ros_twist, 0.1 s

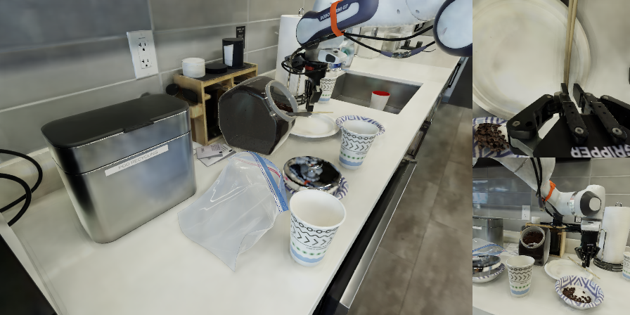R 781 -94 45, 0 0 -100, 91 -42 0, 17. Camera 84 562 408, 75 -38 -54, -45 -89 1

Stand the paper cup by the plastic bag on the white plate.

twist: {linear: {x: -0.164, y: 0.092, z: 0.147}, angular: {x: 0.40, y: -0.11, z: 0.10}}
gripper: {position: 0.057}
